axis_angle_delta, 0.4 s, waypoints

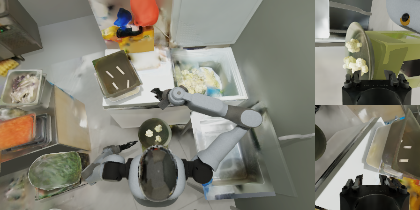R 474 32 269, 44 46 -77, 50 58 64, 42. L 236 208 -367, 39 -79 -47, -21 42 -88, 60. Camera 11 7 1212, 37 -1 -93, 1 -100 1

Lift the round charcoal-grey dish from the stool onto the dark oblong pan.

right position: -9.6 -13.3 -1.9; rotation: 0.47 0.53 -0.70 10.0
left position: 0.0 0.0 0.0; rotation: 0.99 0.01 -0.12 0.1; gripper: 6.0
